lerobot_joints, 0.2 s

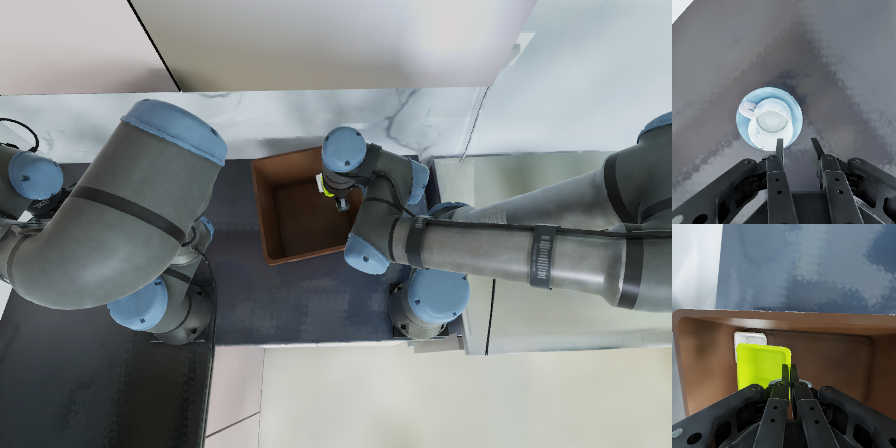R joints -21 -63 -145 -55 77 146, 283 -105 128, 26 4 -97, -95 -19 -26, 3. L joints -18 -66 -137 -67 90 20, 212 536 143, 0 -1 -100, 79 -62 0, 30. Camera -143 -106 890, 40 1 -91, -2 -100 -2
{"right_j1.pos": -21.2, "right_j2.pos": -62.8, "right_j3.pos": -144.7, "right_j4.pos": -54.9, "right_j5.pos": 76.6, "right_j6.pos": 146.0, "right_grip.pos": 3, "left_j1.pos": -17.5, "left_j2.pos": -65.9, "left_j3.pos": -137.1, "left_j4.pos": -66.9, "left_j5.pos": 90.2, "left_j6.pos": 19.9, "left_grip.pos": 34}

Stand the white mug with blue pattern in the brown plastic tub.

{"right_j1.pos": -19.1, "right_j2.pos": -65.8, "right_j3.pos": -145.6, "right_j4.pos": -54.0, "right_j5.pos": 74.2, "right_j6.pos": 148.3, "right_grip.pos": 0, "left_j1.pos": -17.6, "left_j2.pos": -66.0, "left_j3.pos": -139.4, "left_j4.pos": -63.6, "left_j5.pos": 90.5, "left_j6.pos": 22.4, "left_grip.pos": 34}
